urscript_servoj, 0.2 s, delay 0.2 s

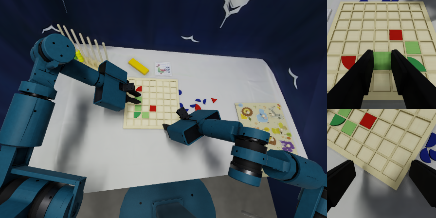R joints 120 -101 24 87 9 -83 -133, 410 4 38, 38 32 -87, 43 -89 -15, 72. L joints -116 -99 105 -75 -41 91 73, 516 135 37, -6 -68 -73, -100 9 0, 23. Camera 255 131 583, 35 -16 -92, -12 -99 12
servoj([2.0941, -1.7617, 0.4247, 1.5249, 0.1531, -1.4439, -2.3152]) # right
rq_move(0) # right
servoj([-2.0262, -1.7222, 1.8265, -1.3092, -0.7073, 1.5927, 1.2823]) # left
rq_move(175) # left

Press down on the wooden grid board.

servoj([2.2098, -1.7859, 0.3085, 1.4640, 0.2298, -1.5495, -2.2777]) # right
rq_move(183) # left
